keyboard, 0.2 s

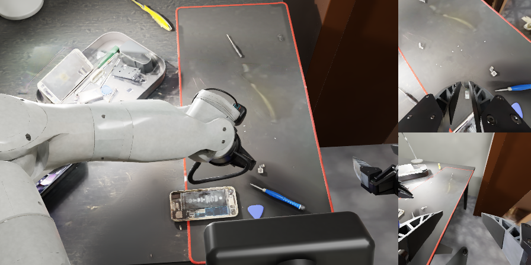R 339 780 415, -29 58 76, 94 2 35, 80. L 59 864 467, 22 93 30, 81 0 -59, 16. Camera 910, 0 86 52, 100 0 0

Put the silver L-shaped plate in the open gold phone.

L> a2 s10 x3
